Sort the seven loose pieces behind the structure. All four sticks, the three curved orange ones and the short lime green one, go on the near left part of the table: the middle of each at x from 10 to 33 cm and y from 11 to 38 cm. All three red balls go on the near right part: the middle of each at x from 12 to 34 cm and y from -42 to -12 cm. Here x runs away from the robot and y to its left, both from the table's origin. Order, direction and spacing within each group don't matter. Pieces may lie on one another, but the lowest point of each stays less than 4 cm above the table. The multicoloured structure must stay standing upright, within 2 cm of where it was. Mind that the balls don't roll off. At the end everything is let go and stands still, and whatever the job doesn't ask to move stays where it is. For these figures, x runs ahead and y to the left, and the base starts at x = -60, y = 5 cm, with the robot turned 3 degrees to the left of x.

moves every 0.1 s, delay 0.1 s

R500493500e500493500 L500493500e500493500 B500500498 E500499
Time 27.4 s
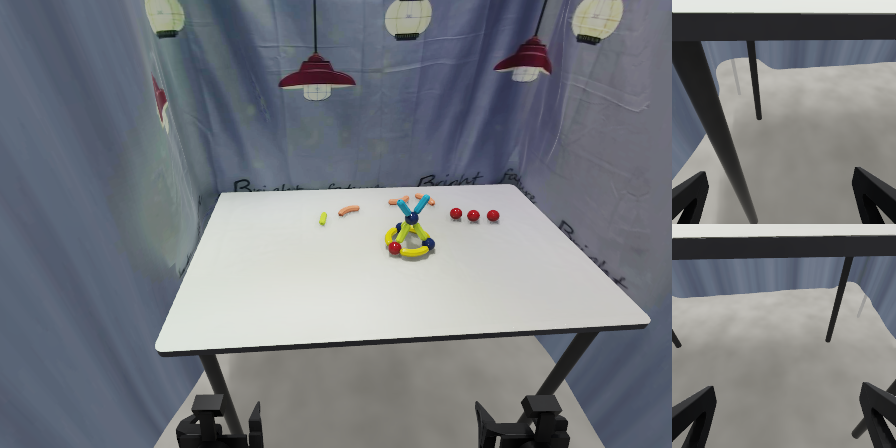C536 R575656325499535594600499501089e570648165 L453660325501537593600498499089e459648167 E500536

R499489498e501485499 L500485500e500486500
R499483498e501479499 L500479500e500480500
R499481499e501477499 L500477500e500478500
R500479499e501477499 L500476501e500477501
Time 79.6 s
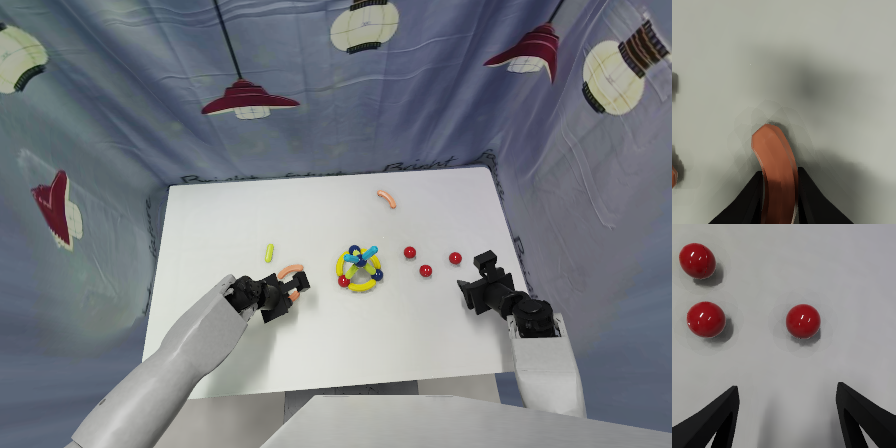C566 R581707309481577561592492538060e571642172 L465724298534593513537500407021e403634200 E500565

L502499501
L502498501
L501498500
hold
hold
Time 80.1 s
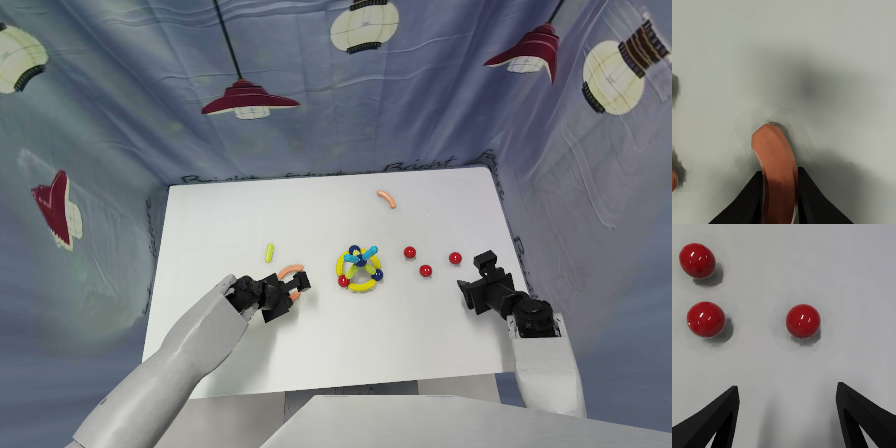C566 R581707309481577561592492538060e571642172 L466724298534593514537500407021e403634200 E500565

L499499500500500500527
L500499500500500500527
L500499500500500500519
hold
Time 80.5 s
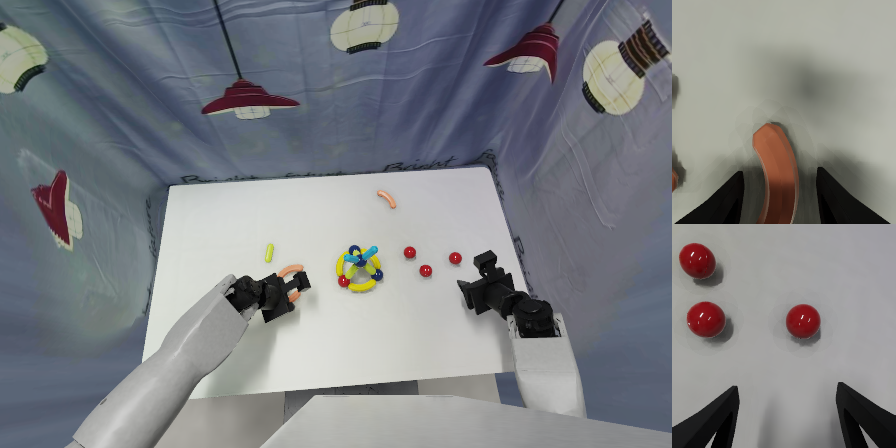C566 R581707309481577561592492538060e571642172 L466724298534593514537500407046e403634200 E500565

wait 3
L499489500
L497480499
L499472511501504502500
L498469525502508504500
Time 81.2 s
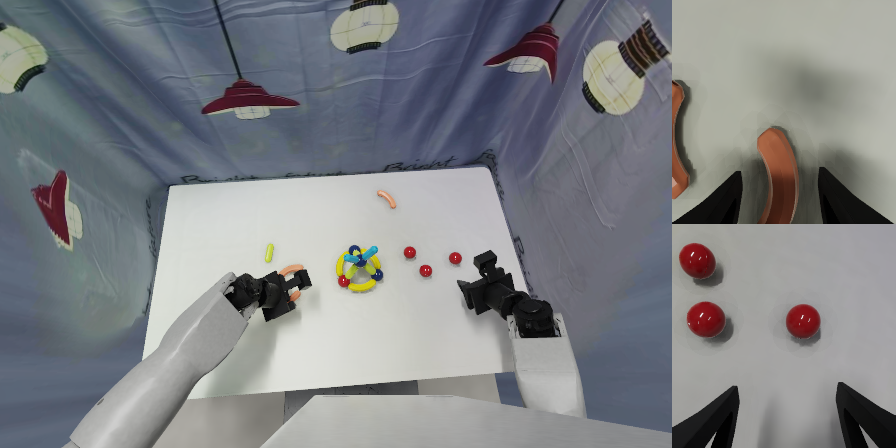C566 R581707309481577561592492538060e571642172 L467720299535593514536501407047e402634201 E500565

L504475545504513506500
L505480562506515507500
L508487563506516508500e507502562
L507492549504514507500e508501551
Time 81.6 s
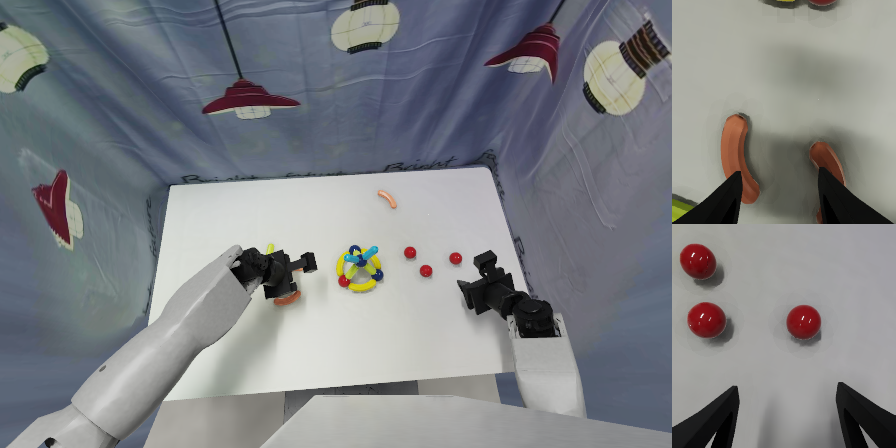C566 R581707309481577561592492538060e571642172 L468713311531594512521506402047e400633214 E500565

L509494549505515507500e511500551
L510493541504512504500
L511493542504513505500
L508495532503510505500
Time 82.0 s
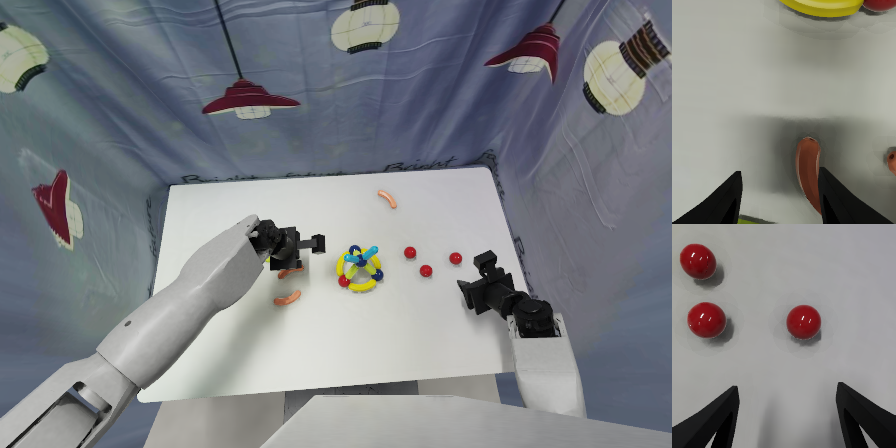C566 R581707309481577561592492538060e571642172 L471712326525596512502512401047e403633230 E500565

L512496535504513505500
L509496529503511504500
L516496533504514506500
L512495526503510504500
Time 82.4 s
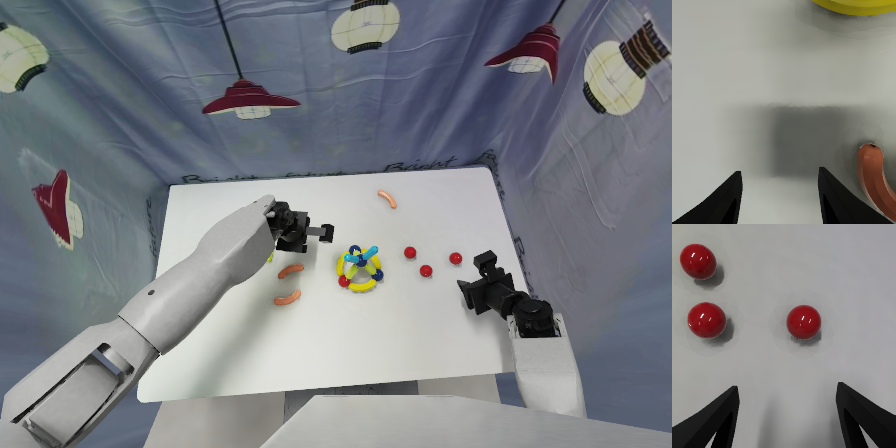C566 R581707309481577561592492538060e571642172 L475713337520597512484515402047e407633242 E500565

L520495533504514505500
L514495525503510504500
L524496529504514506500
L534494535505519507500
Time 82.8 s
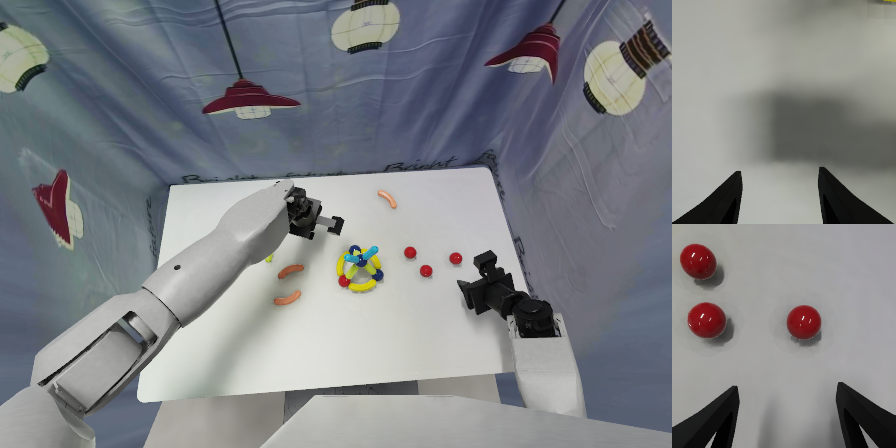C566 R581707309481577561592492538060e571642172 L481713347515598514466518408047e414632254 E500565

L546496536506524510500
L555490537507524509500
L559489530507524508500
L561491524506523508500
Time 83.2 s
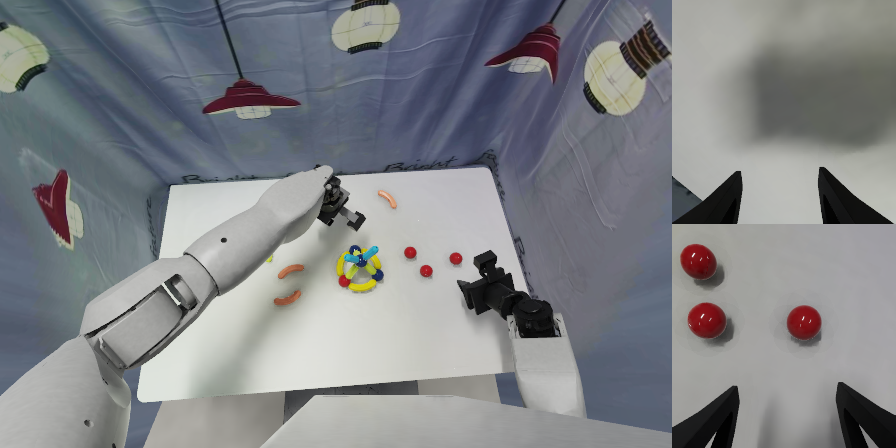C566 R581707309481577561592492538060e571642172 L496713359507598517437518425047e427629268 E500565

L559495518506521508500
L558496515505520508500
L554496513504517506500
L550496513504514505500
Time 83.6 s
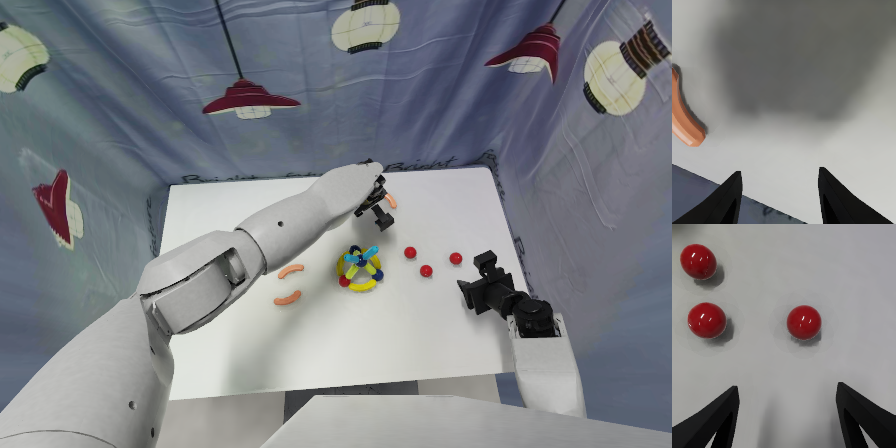C566 R581707309481577561592492538060e571642172 L518713365502597523416514448047e445626278 E500565

L542497512504510504500
L536499509503508504500
L529502506501506502500
L523503505501505502500
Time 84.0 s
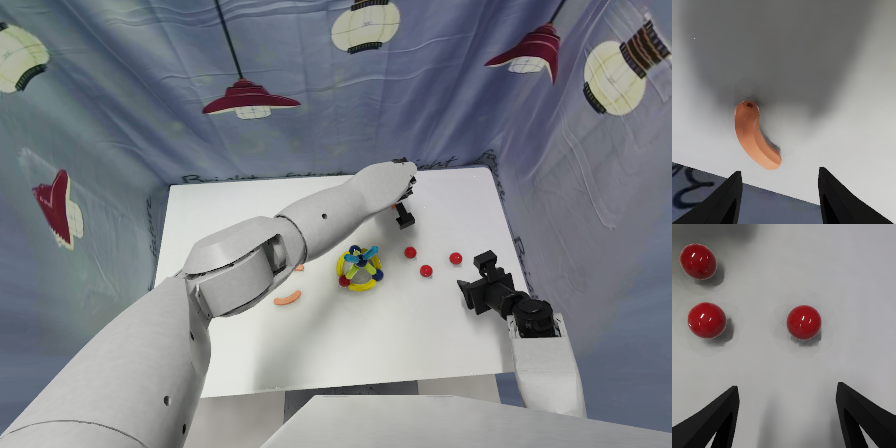C566 R581707309481577561592492538060e571642172 L533713369500596527409511461047e459623283 E500565

L514503505501503501500
L508504504500502501500
L504502502
hold
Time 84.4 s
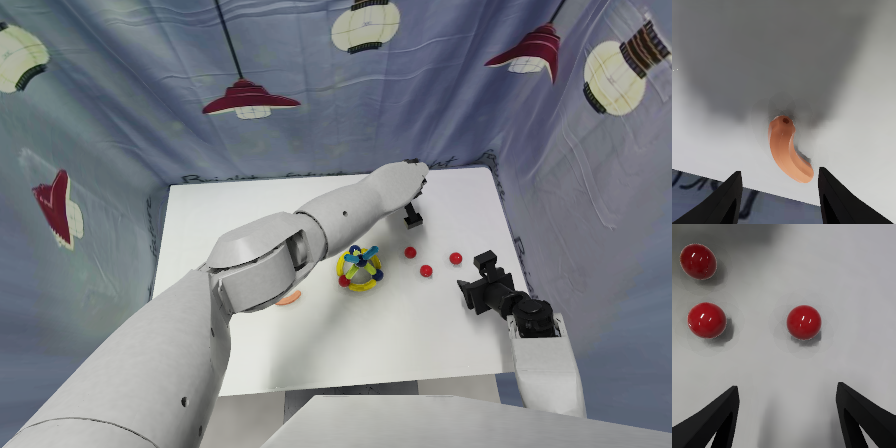C566 R581707309481577561592492538060e571642172 L538715370500596528407510465047e467622284 E500565

hold
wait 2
L501506504
L501514508501499500500
L501518507
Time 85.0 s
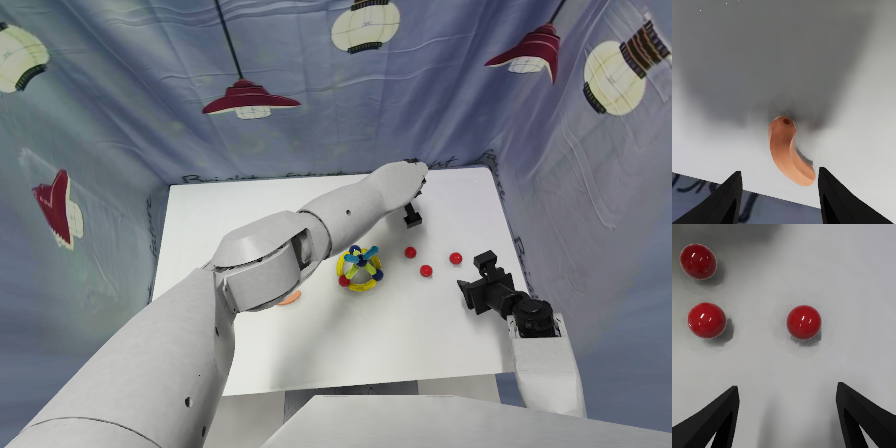C566 R581707309481577561592492538060e571642172 L538717372500596528407510465047e470621284 E500566

L502518504500498501500
L502514502
L502509501
L501503501
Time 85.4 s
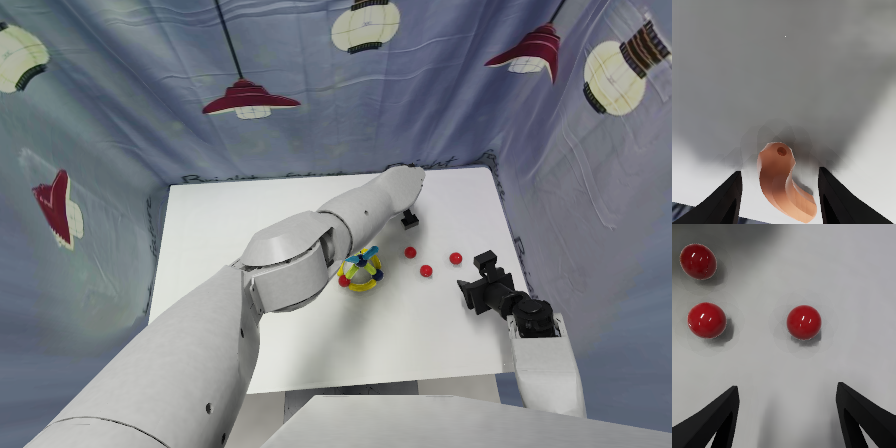C566 R581707309481577561592492538060e571642172 L538724373498596528408509463047e479620283 E500566

hold
hold
hold
hold
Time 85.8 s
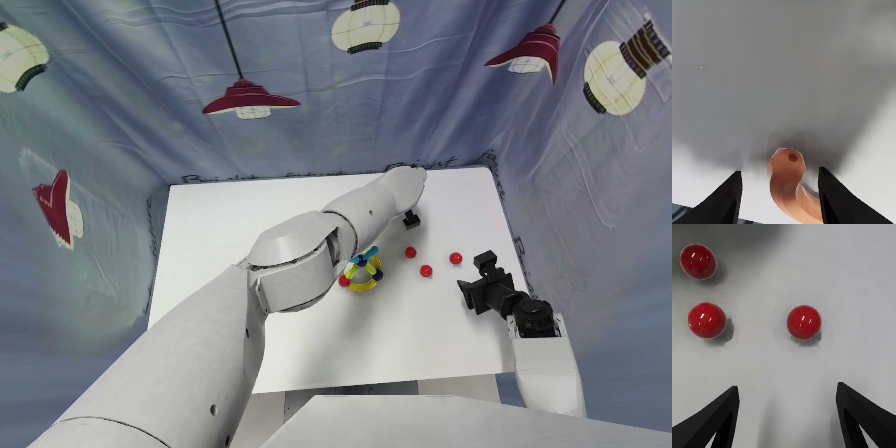C566 R581707309481577561592492538060e571642172 L539724374499596529407510463047e481619283 E500566

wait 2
L500499500500500500495
L500499500500500500495
L500499500500500500490
L500499500500501500490
L500499500500500500490
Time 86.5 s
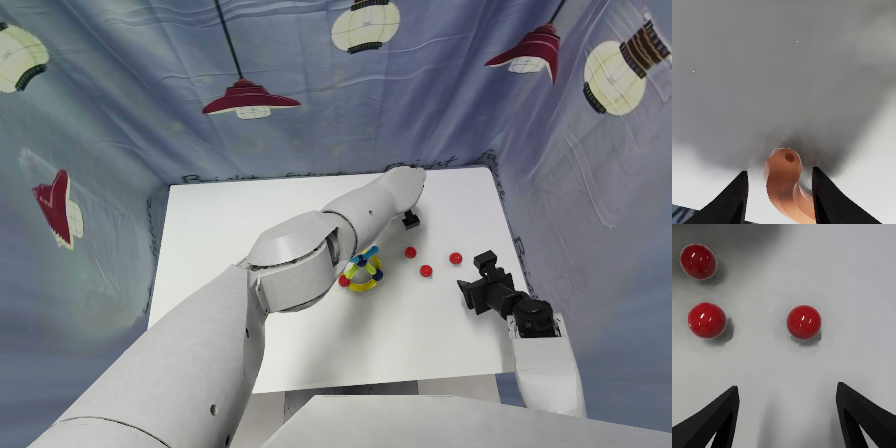C566 R581707309481577561592492538060e571642172 L539724374499596528407510463036e481619283 E500566

L500498500500500500490
L500498500500500500490
L500498500500500500490
L499499500500500500490
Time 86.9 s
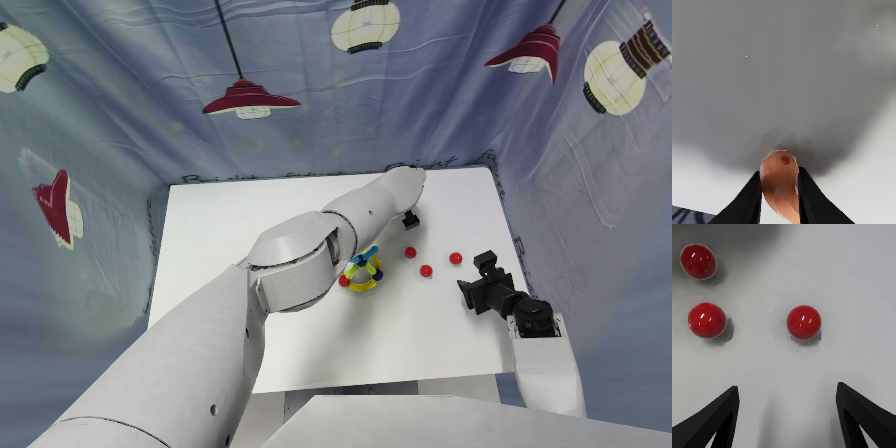C566 R581707309481577561592492538060e571642172 L539725374499596528407510464022e481619283 E500566

L500499500500500500490
L500499500500500500495
L500499500500500500495
L500490498500500500495
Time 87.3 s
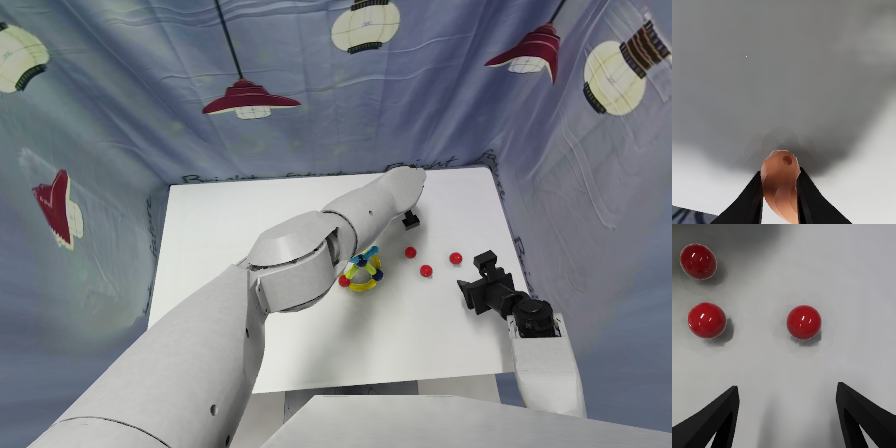C566 R581707309481577561592492538060e571642172 L539725374499596528407510464020e480619283 E500566

L500481496500500500505
L484473494500496499500
L464472493500492500500
L442480493500489500500e430511495
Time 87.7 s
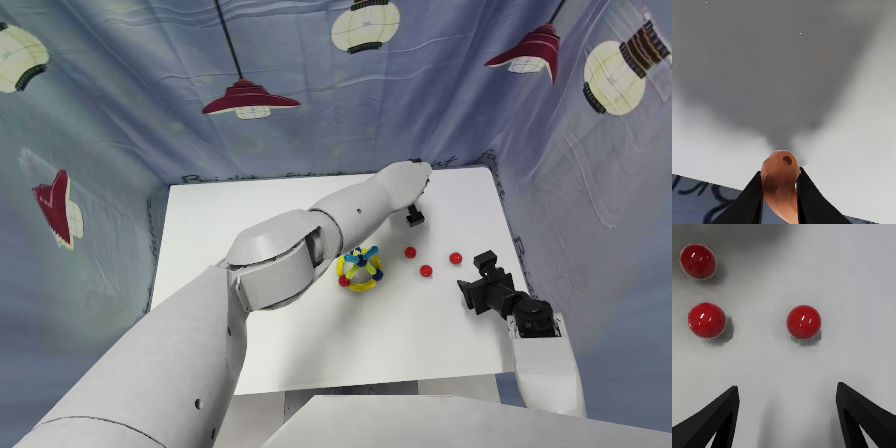C566 R581707309481577561592492538060e571642172 L539715373499596529408510463020e471621284 E500566

L430489492500487500500e431510490
L423497492499484501500e436509486
L422501493499483501500e443507484
L427503492499483500500
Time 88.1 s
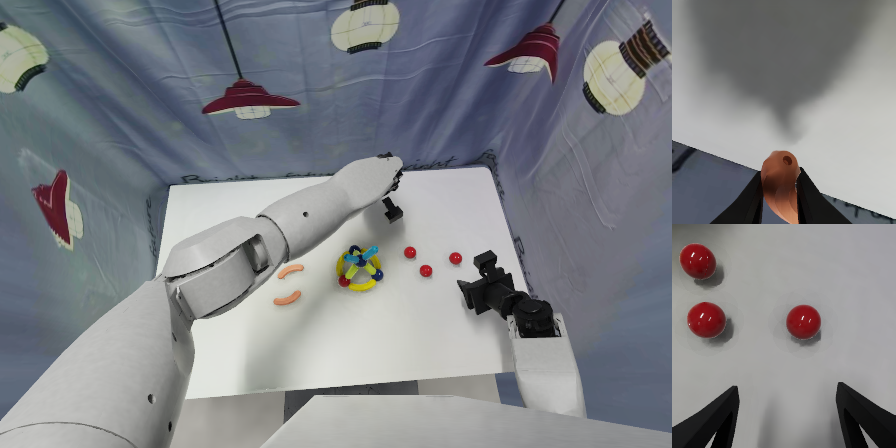C566 R581707309481577561592492538060e571642172 L517710371494596529415510448020e449624282 E500566

L433504490499483500500
L439504486499483500500
L439504484499482501500
L441503479499482500500
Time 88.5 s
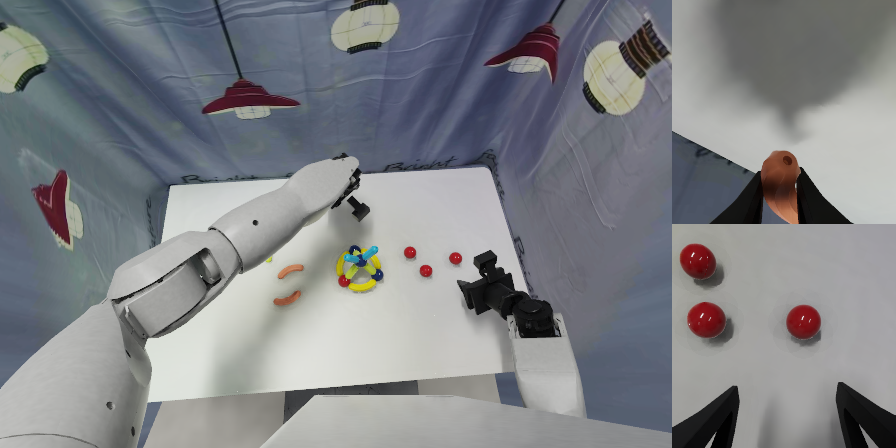C566 R581707309481577561592492538060e571642172 L492710369487596526430510429020e432626275 E500566

L439504476499482500500
L439504471499482501500
L440505468499482501500
L445504465499483500500
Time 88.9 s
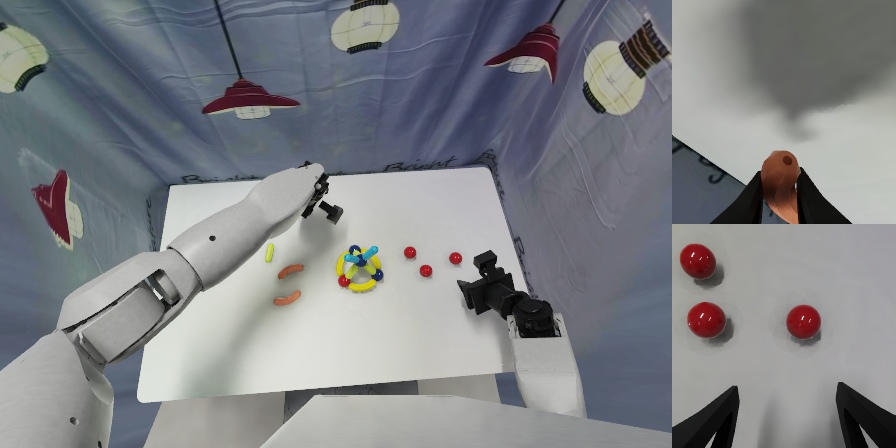C566 R581707309481577561592492538060e571642172 L470710361481596523450511414020e418626266 E500566

L446504462499484500500
L447505461499485501500
L448507461499487501500
L454511464499489501500
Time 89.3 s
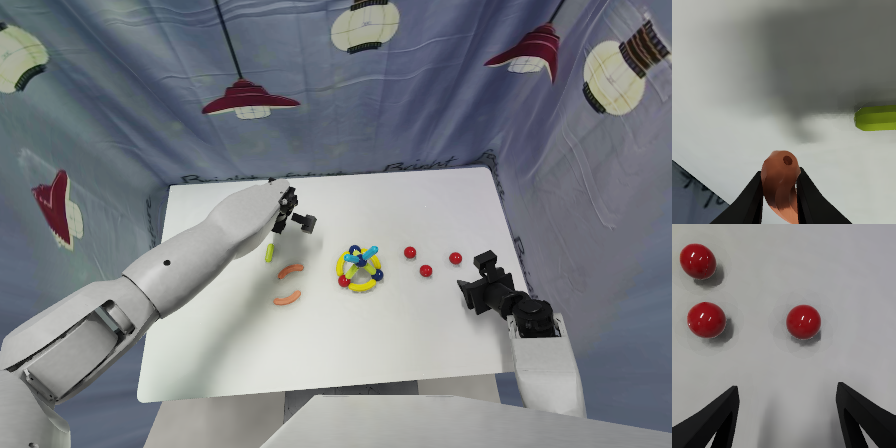C566 R581707309481577561592492538060e571642172 L451711349477596518470511405020e404626255 E500566

L459513468499490500500
L468517474499492500500
L475519479499494500500
L485521486499496501500
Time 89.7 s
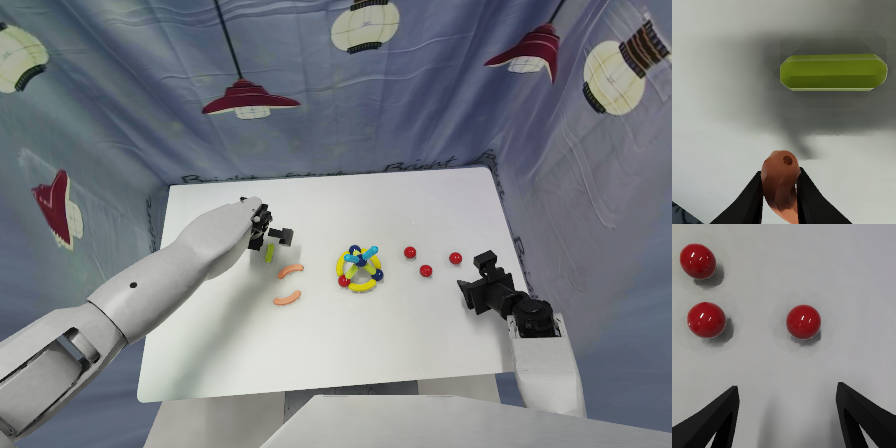C566 R581707309481577561592492538060e571642172 L437715339475596515482511402020e396625246 E500566

L493521492
L498517496
L504512497e509507496
L503507497
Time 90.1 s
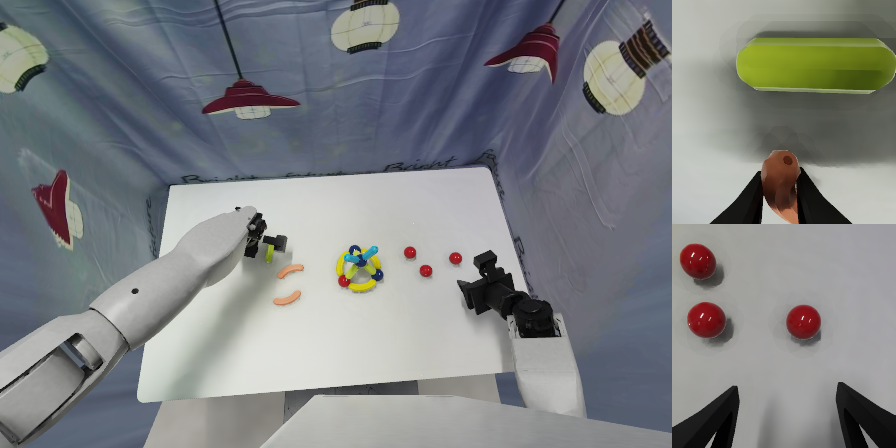C566 R581707309481577561592492538060e571642172 L433722336473595514485510402020e397626243 E500566

L503504497
L503502497
L501501498
L501501498
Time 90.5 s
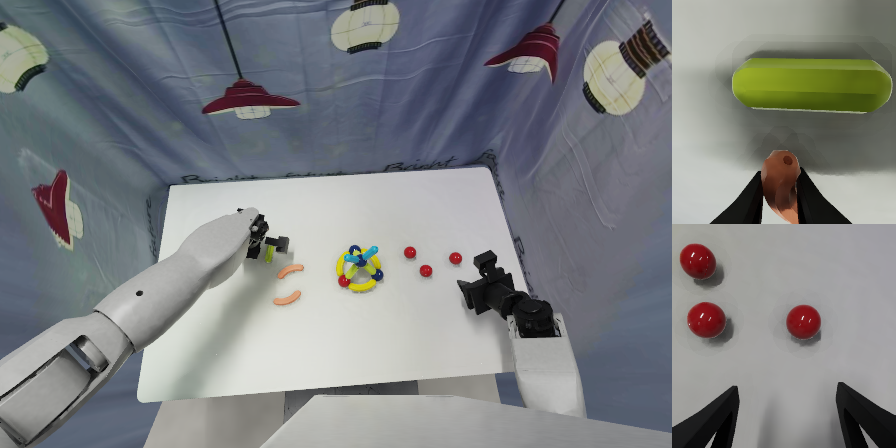C566 R581707309481577561592492538060e571642172 L434723336474596514485510402020e399627243 E500566

L501500498
hold
hold
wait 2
L500499500500500499528
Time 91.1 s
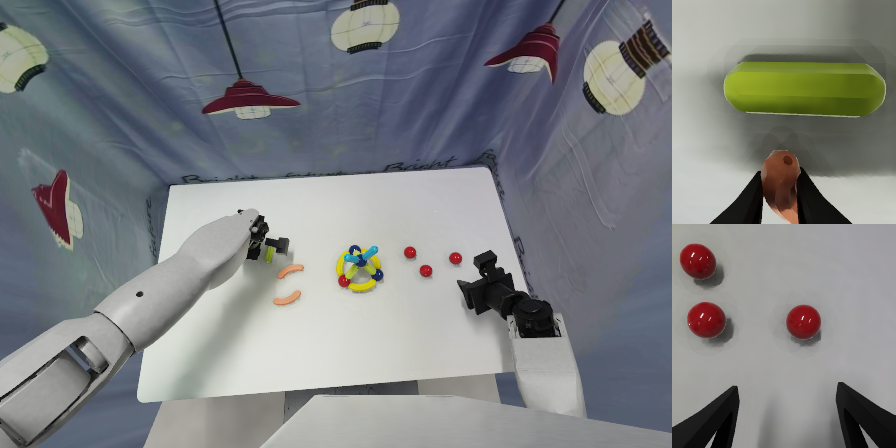C566 R581707309481577561592492538060e571642172 L434723336474596514485510402020e399627242 E500566

L500499500500500499528
L500499500500500500519
hold
hold
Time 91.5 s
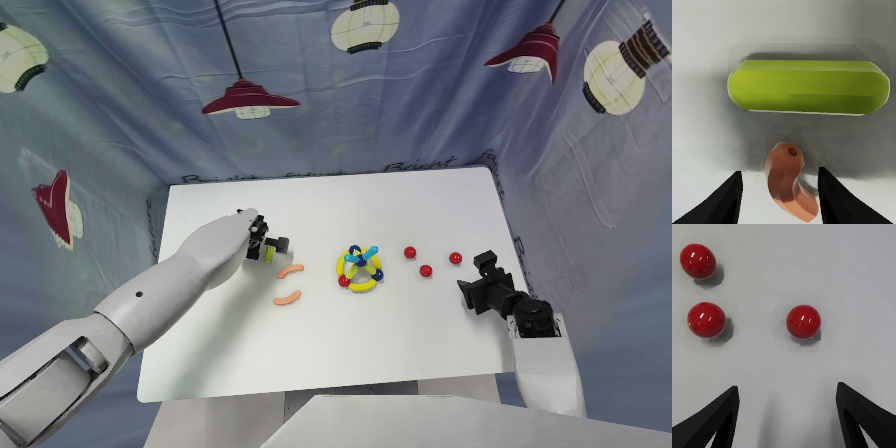C566 R581707309481577561592492538060e571642172 L434723336475596514484510402046e399627242 E500566

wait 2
L501492501505500501500
L501485501509500502500
L503472495512500502500
L501462491513499502500
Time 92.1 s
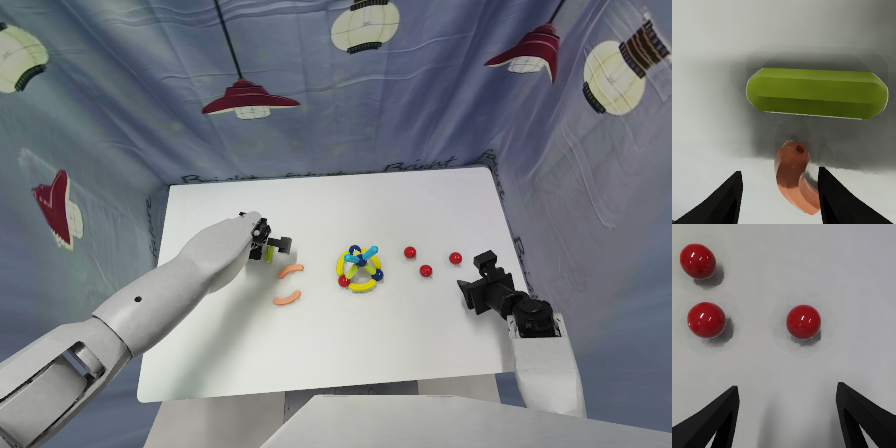C566 R581707309481577561592492538060e571642172 L436720336474594521484518403046e397627240 E500566

L502467483504500501500
L505478475494500500500
L505486479490500499500e497497497
L505489486490500499500e501500499
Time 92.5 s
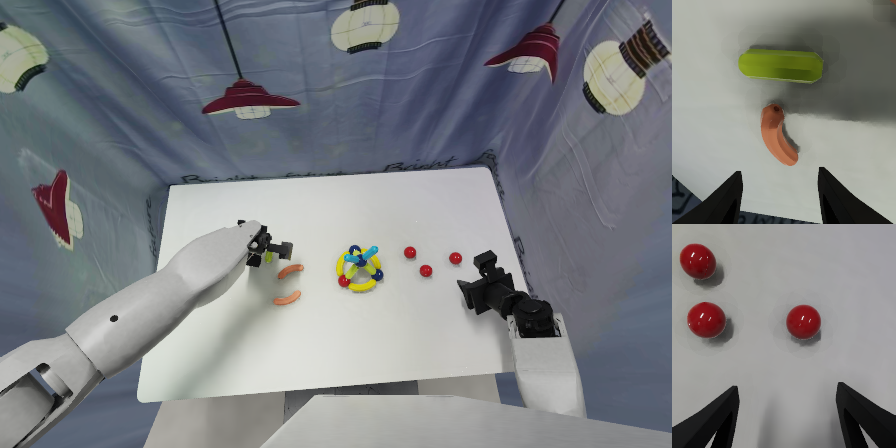C566 R581707309481577561592492538060e571642172 L438710329473594522485519403046e391624235 E500566

L504492493493500499500
L506497492495501499500
L504497497
L502498499
